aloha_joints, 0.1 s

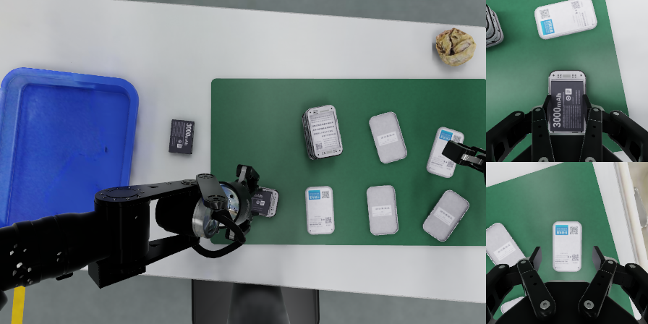R joints 26 -41 32 67 -80 27 -27, 353 -395 76, 33 -9 -94, -26 -97 0, 75. L joints -58 -1 22 -69 -47 25 14, 235 10 35, -5 -37 -93, -99 14 0, 47. Camera 307 31 695, 1 1 -100, 4 -100 -1
[-1.007, -0.011, 0.381, -1.196, -0.826, 0.443, 0.237, 0.54, 0.461, -0.719, 0.564, 1.171, -1.395, 0.468, -0.471, 0.85]

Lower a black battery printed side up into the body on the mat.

[-1.002, -0.014, 0.381, -1.188, -0.826, 0.440, 0.237, 0.46, 0.461, -0.719, 0.564, 1.171, -1.395, 0.468, -0.471, 0.85]
